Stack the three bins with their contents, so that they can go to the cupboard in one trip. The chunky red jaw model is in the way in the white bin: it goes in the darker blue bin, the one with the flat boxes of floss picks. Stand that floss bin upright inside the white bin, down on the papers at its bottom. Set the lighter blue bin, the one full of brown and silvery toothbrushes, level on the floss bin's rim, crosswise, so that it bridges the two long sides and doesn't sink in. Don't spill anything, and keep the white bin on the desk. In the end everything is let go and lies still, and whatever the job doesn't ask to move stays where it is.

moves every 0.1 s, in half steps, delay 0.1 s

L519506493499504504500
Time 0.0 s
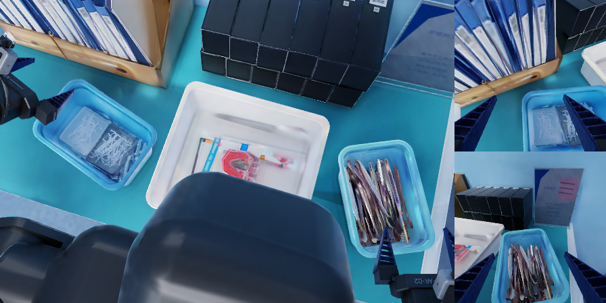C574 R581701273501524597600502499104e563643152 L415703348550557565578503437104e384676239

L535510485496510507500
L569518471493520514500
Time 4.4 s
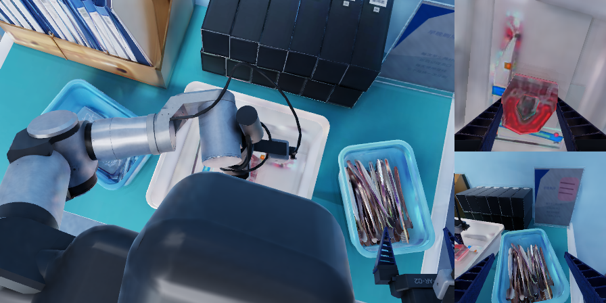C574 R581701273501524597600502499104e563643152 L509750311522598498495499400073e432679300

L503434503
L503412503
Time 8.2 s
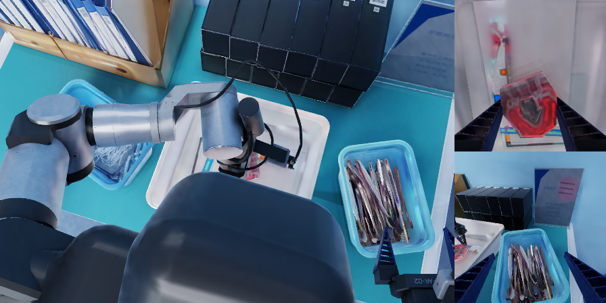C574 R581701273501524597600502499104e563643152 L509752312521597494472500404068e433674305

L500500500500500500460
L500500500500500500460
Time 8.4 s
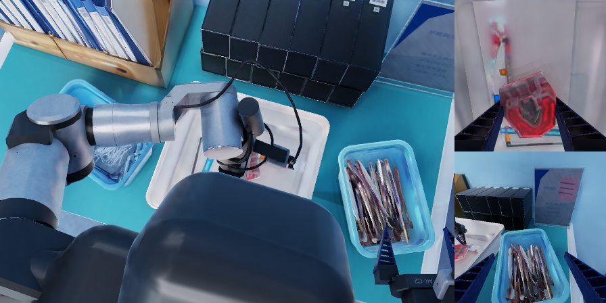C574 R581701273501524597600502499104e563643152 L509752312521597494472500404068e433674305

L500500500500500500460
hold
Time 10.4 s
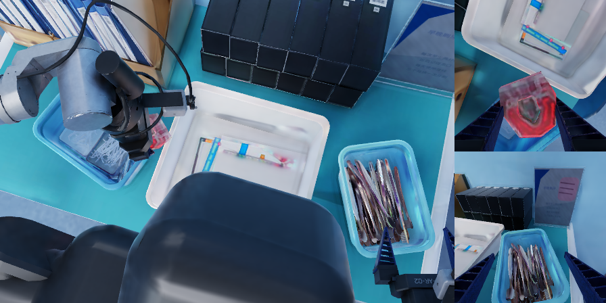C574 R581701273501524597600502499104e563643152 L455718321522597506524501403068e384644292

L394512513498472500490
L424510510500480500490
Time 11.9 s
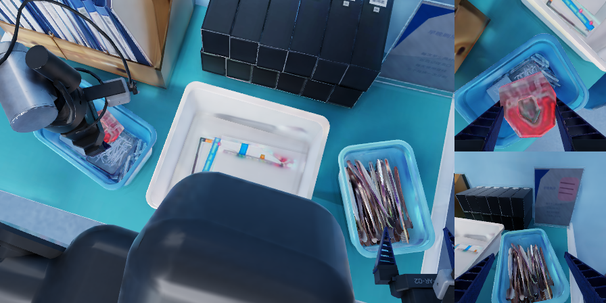C574 R581701273501524597600502499104e563643152 L437723324520598509539500408068e375634281

L503574503
L499572496
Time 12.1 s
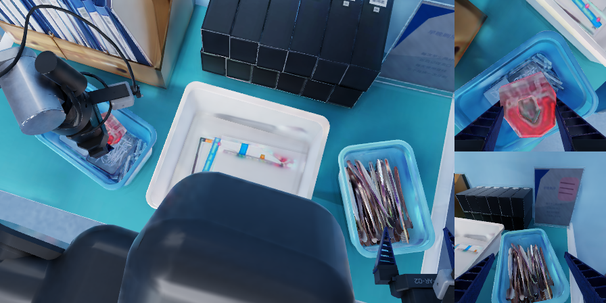C574 R581701273501524597600502499104e563643152 L437731324520598509539501408068e376640282

L500562498
L498544500
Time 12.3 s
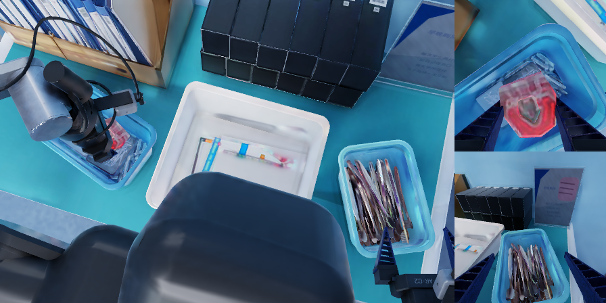C574 R581701273501524597600502499104e563643152 L438737324520598509539501408068e377645281

L498530499
L498520500
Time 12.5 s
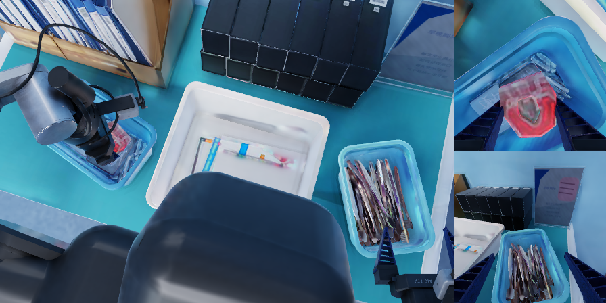C574 R581701273501524597600502499104e563643152 L437740324520598509539501408068e377648281

L500520498
L500512500500500500516
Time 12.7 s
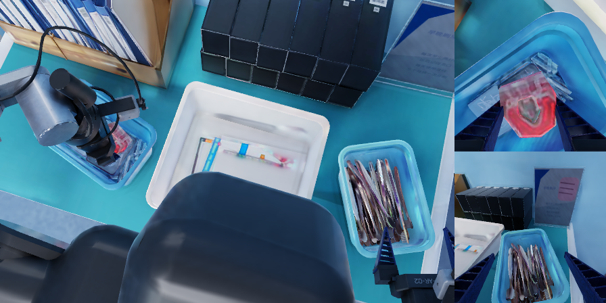C574 R581701273501524597600502499104e563643152 L437742324520598509539500408068e378649281

L500504500498500499516
L500500500500500500513
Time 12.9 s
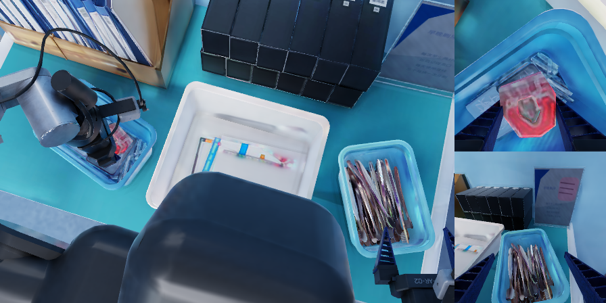C574 R581701273501524597600502499104e563643152 L437743324520598508539499408081e378650281

hold
hold
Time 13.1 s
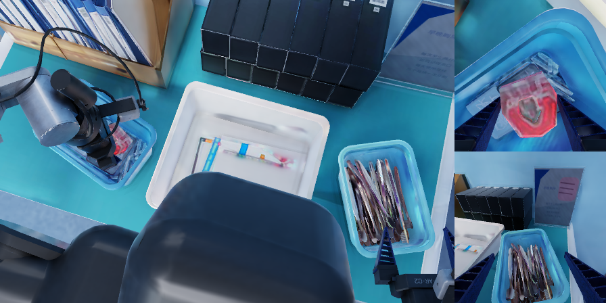C574 R581701273501524597600502499104e563643152 L438742324520598509539500408083e378650281

hold
hold
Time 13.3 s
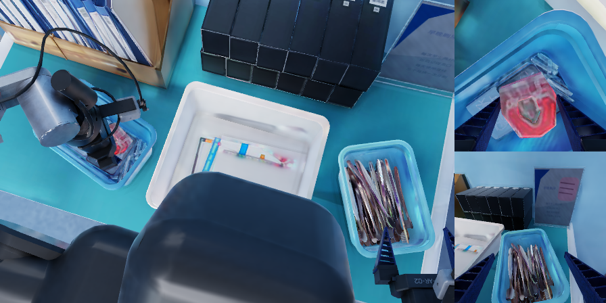C574 R581701273501524597600502499104e563643152 L437743324520598509539500408083e377649281

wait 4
L496482499
L491464498
L485434496
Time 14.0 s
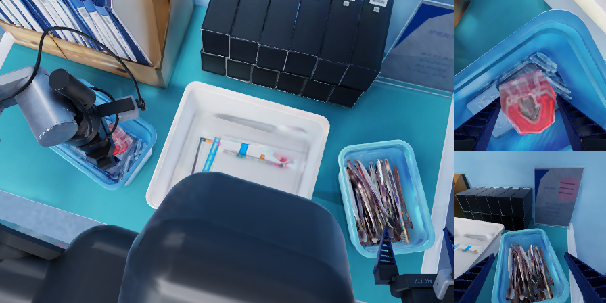C574 R581701273501524597600502499104e563643152 L436739324520598509539500408083e376645281

L482412492
L477404499
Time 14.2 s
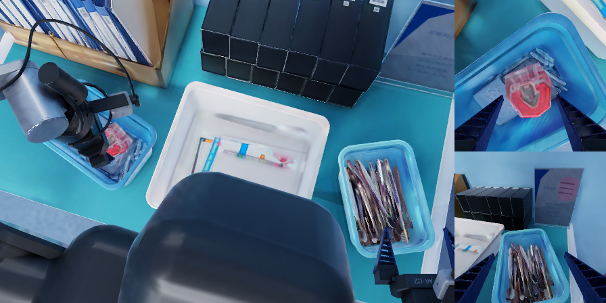C574 R581701273501524597600502499104e563643152 L434730323520598508540500408083e375636280

L471406501
L444442524492482494482
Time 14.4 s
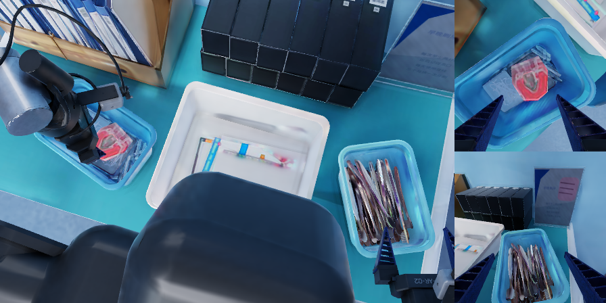C574 R581701273501524597600502499104e563643152 L432720323521597509540499408083e376622279

L420478544485466489482e529412507
L402498561483454490470
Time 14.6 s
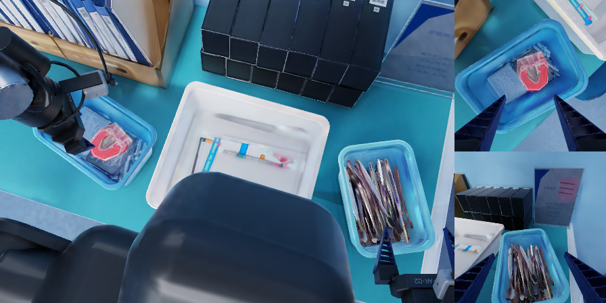C574 R581701273501524597600502499104e563643152 L425717326525597505550491414067e377613279

L406502562483452488479
L414502560482454484482
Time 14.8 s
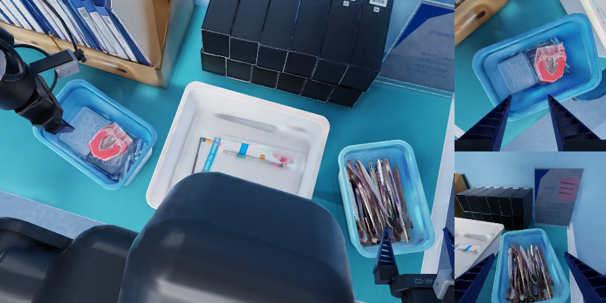C574 R581701273501524597600502499104e563643152 L415717332529596502563483425047e376618279

L417498564484456485491e489600505
L436500549489466488500
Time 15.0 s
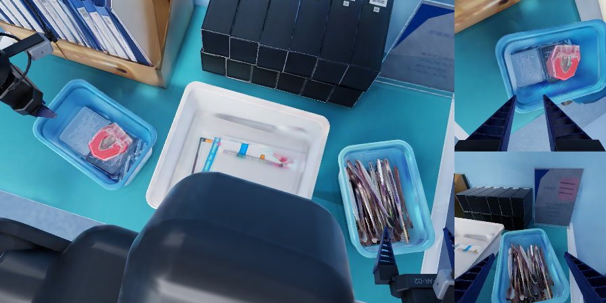C574 R581701273501524597600502499104e563643152 L406718338534594500573474437039e374627279

L454498538494476491500
L478498520497488497500
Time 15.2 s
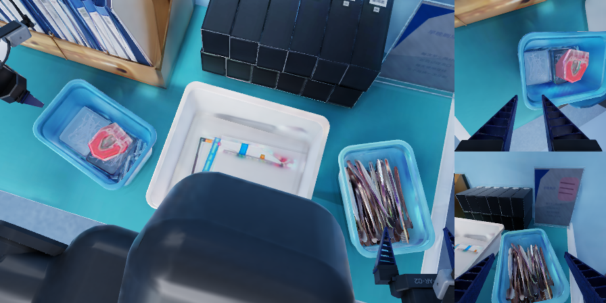C574 R581701273501524597600502499104e563643152 L401718341537593501578470445039e375633280

L494498508
hold
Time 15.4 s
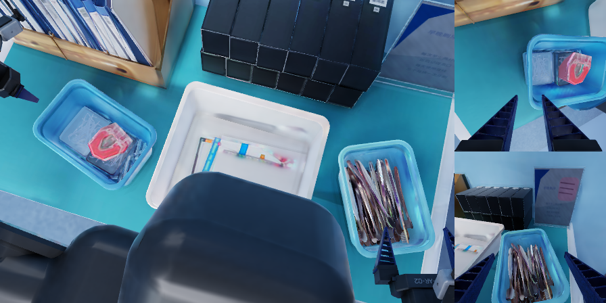C574 R581701273501524597600502499104e563643152 L400717342537593501579470446039e375634281

hold
L508518500
L516536500
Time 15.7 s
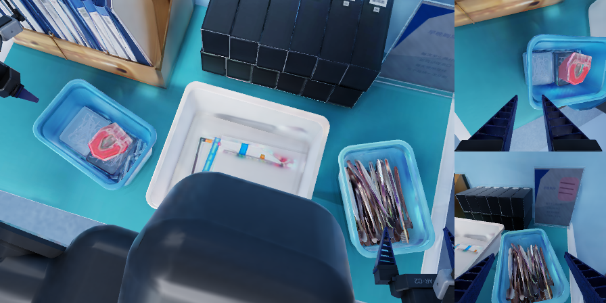C574 R581701273501524597600502499104e563643152 L400719342536593502579470446039e375635281

L529556499
L532566503
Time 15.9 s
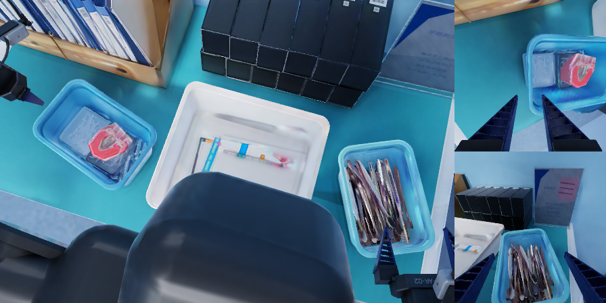C574 R581701273501524597600502499104e563643152 L403724342536593502579470446039e376639281

L533572500
L530570503
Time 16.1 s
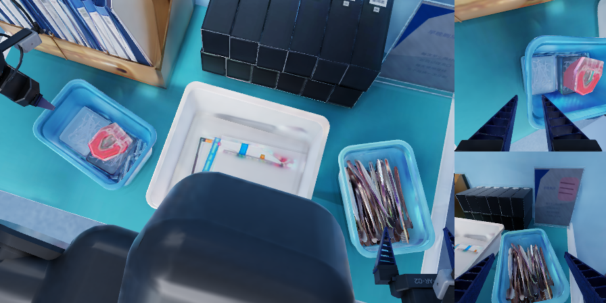C574 R581701273501524597600502499104e563643152 L406732342536593501578470446039e377644282

L523554503
L517538502
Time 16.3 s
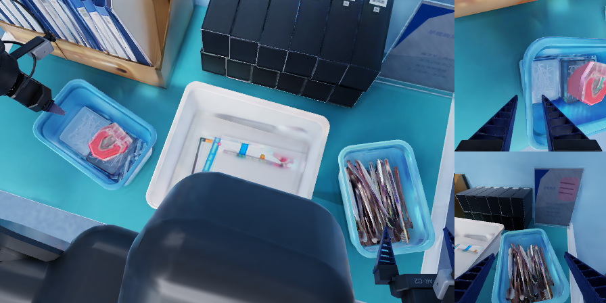C574 R581701273501524597600502499104e563643152 L409738342537593501578470446039e378648283

L509520502502500500462
L504506501502500500462
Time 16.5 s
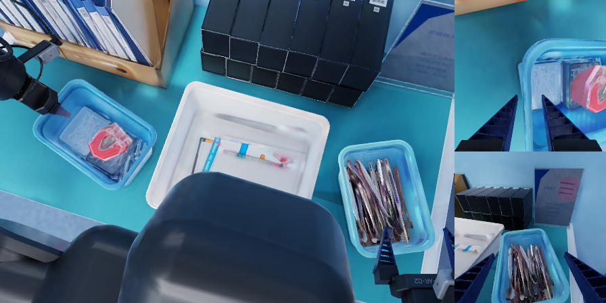C574 R581701273501524597600502499104e563643152 L410741342537593502578470446024e379650283

L500500502500502500476
L500498502500502500491
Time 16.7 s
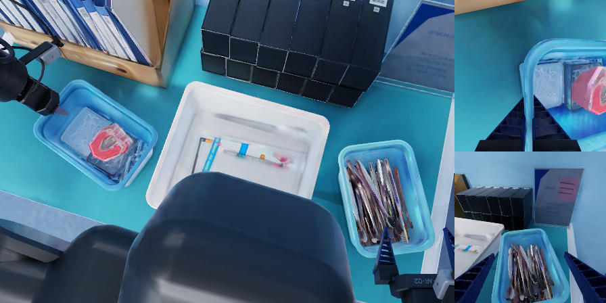C574 R581701273501524597600502499104e563643152 L410741342537593501578470445010e379650283

L500498502500500500491
L500498500500500500491
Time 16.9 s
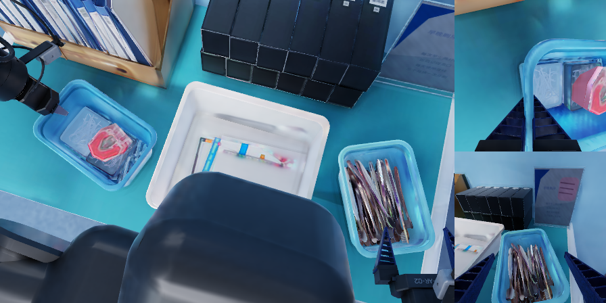C574 R581701273501524597600502499104e563643152 L410741342537593501578470445010e379650284

hold
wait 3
L500484500
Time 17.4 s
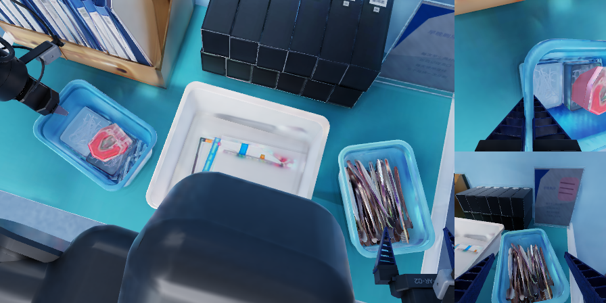C574 R581701273501524597600502499104e563643152 L410741342537593501578470445010e379649284

L500468500
L500438502
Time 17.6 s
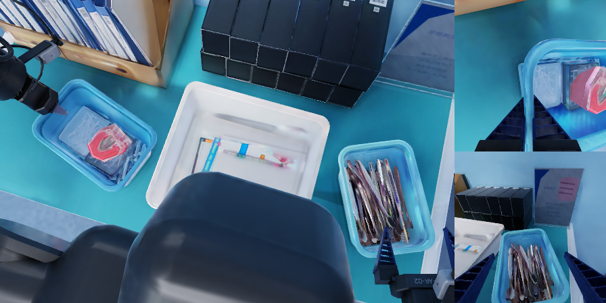C574 R581701273501524597600502499104e563643152 L409738342536593501578470445010e378647283

L502414501
L505390503
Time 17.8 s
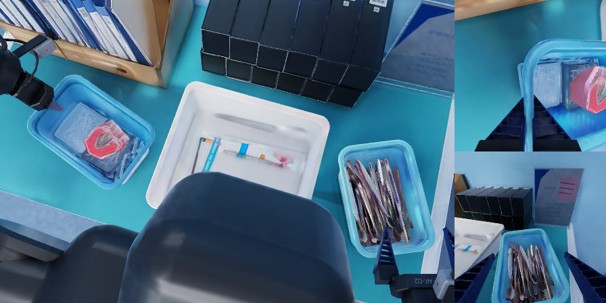C574 R581701273501524597600502499104e563643152 L409729342537593501578470445010e377641283

L508376498
L542388488502496500491
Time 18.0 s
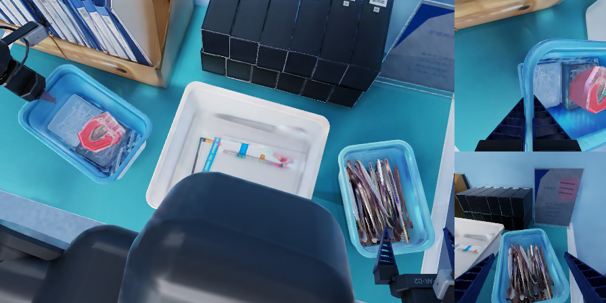C574 R581701273501524597600502499104e563643152 L410716342537593501578470445010e376632281

L574408476502492500491
L604452460500492500491
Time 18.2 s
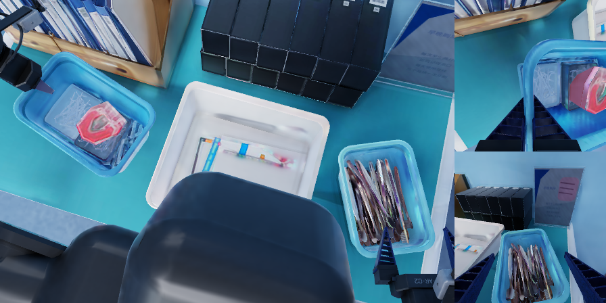C574 R581701273501524597600502499104e563643152 L418705340537593504580470449010e376623280

L615488457500490502491e502482500
L624502451500492500491e498526509
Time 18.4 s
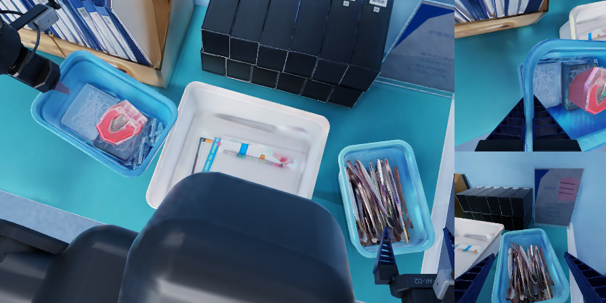C574 R581701273501524597600502499104e563643152 L428704336535594505584472453010e376619280

L632498458501492496491
L634498459501492496491
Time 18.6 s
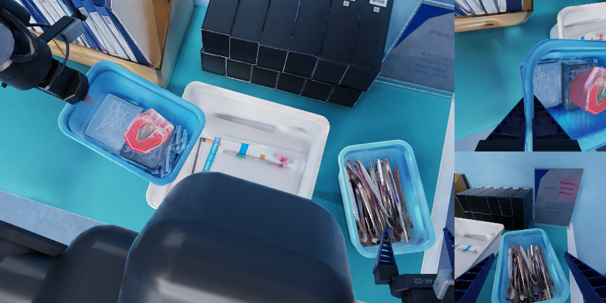C574 R581701273501524597600502499104e563643152 L441704332535593507586471457010e376624282

L631502456501492498491
L634504457501492498491
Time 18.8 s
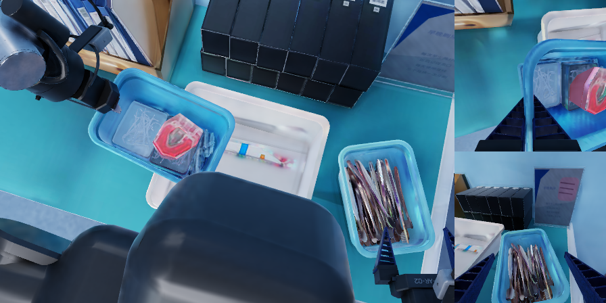C574 R581701273501524597600502499104e563643152 L454705327534594509588471462010e379632287

L631508456501492498491
L618512461501494496491
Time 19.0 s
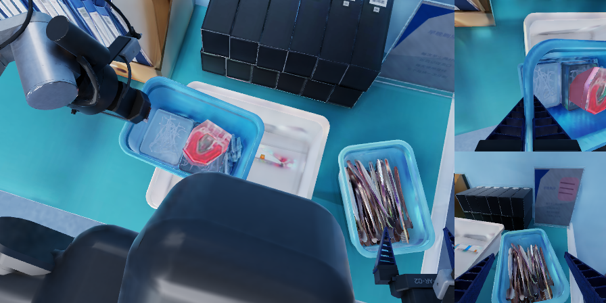C574 R581701273501524597600502499104e563643152 L467706323534594510590471466010e384640294

L603514465501496498491
L574510476501496498491
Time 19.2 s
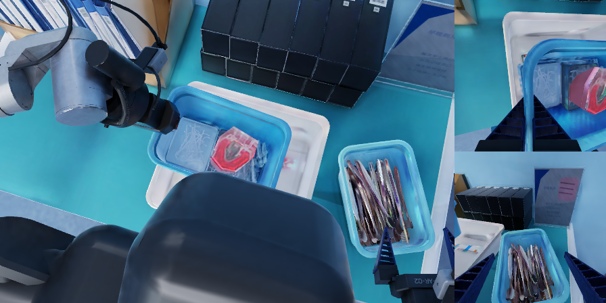C574 R581701273501524597600502499104e563643152 L477708320533594512591471469010e391647299

L553504483501498498491e544540522
L525502494e525526510
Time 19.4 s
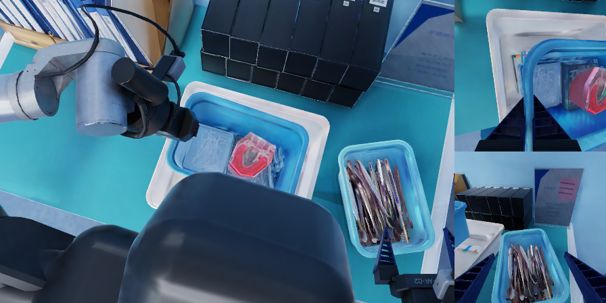C574 R581701273501524597600502499104e563643152 L482709318533593512591471470010e396651302

L514498497
L504498501
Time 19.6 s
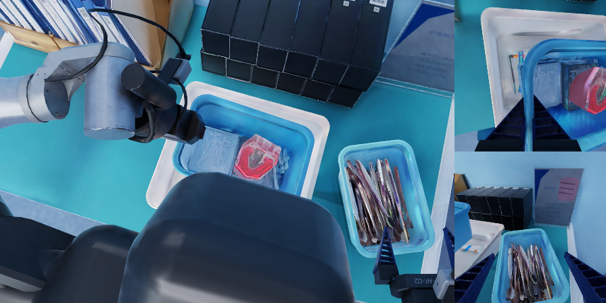C574 R581701273501524597600502499104e563643152 L483709317534593512591471470010e397653303

L506498501
L506498501
L506498501
L504498501
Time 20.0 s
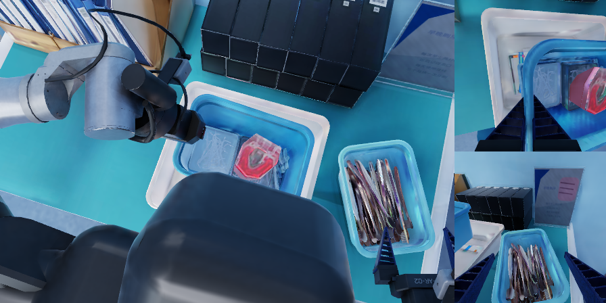C574 R581701273501524597600502499104e563643152 L484709317534593512591471470010e397653303

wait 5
L500522502
L502544501498500499491
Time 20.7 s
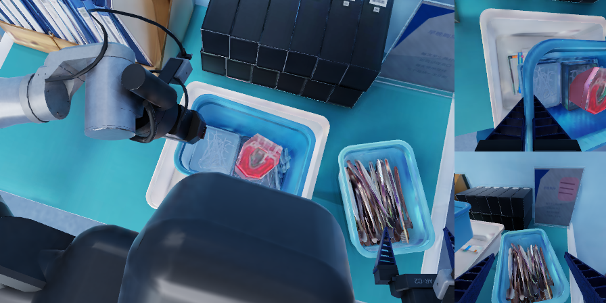C574 R581701273501524597600502499104e563643152 L485710318535593513590470469010e397654302

L497576497
L497592497
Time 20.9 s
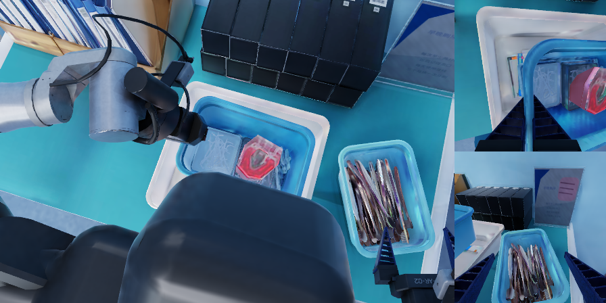C574 R581701273501524597600502499104e563643152 L485717319536593513590469469010e397657301

L496598493
L496594493
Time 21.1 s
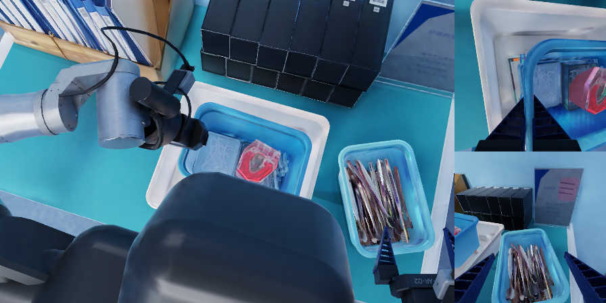C574 R581701273501524597600502499104e563643152 L485727318535593512590470469010e397661298

L495568495e502542475
L497544495e503532479
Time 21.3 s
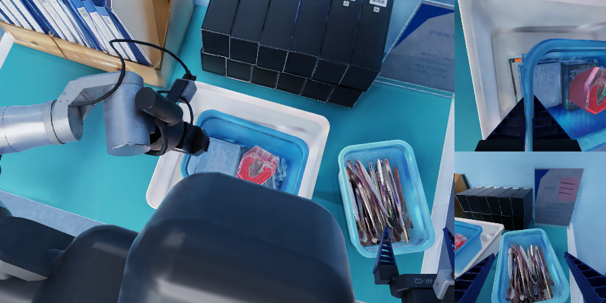C574 R581701273501524597600502499104e563643152 L485735318535593512590470469010e398666296

L500528498
L498524499
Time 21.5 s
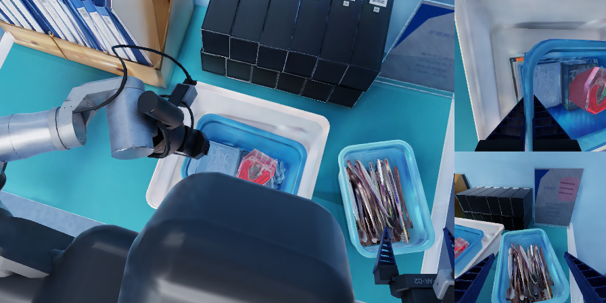C574 R581701273501524597600502499104e563643152 L485738318535593512590470470010e398668295

L497516495500500500522
L495508495500500502521
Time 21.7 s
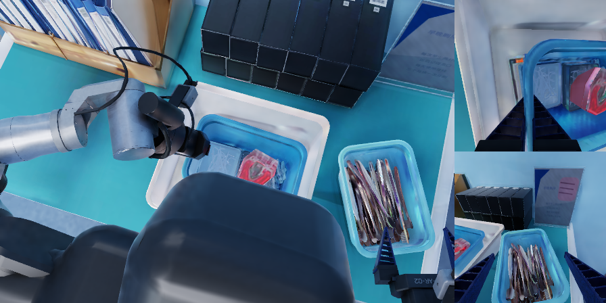C574 R581701273501524597600502499104e563643152 L485739318536593512590469470015e398669294

L495504495499500502516
L495504495
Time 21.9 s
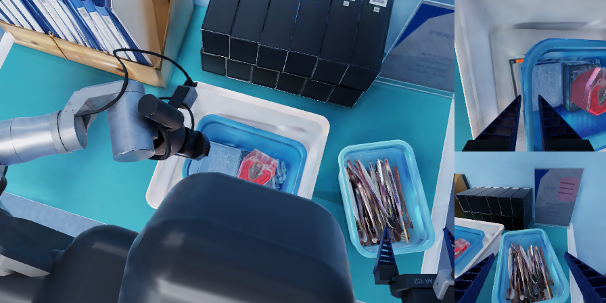C574 R581701273501524597600502499104e563643152 L485739318536592513590469470030e398669294

L495506495
L493506496
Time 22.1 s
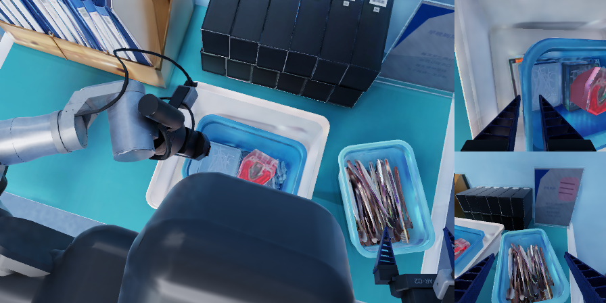C574 R581701273501524597600502499104e563643152 L485739318536593512590469470031e398669294

L495504497
L496502499
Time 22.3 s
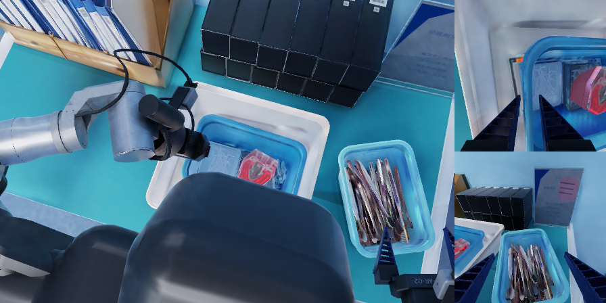C574 R581701273501524597600502499104e563643152 L485739318535593512590470470031e398669294

hold
hold
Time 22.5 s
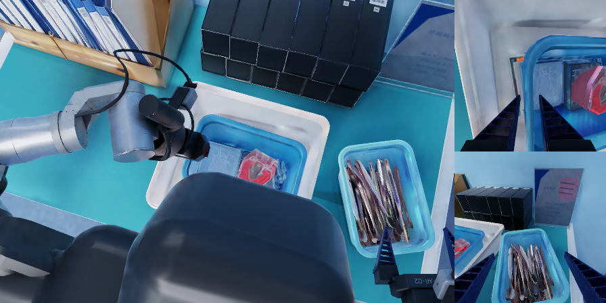C574 R581701273501524597600502499104e563644152 L485739318535593512590470470031e398668294

hold
R515510513498506499500 L493486498
R531520527495510495500 L487470497
R552532553488516493486 L480442495
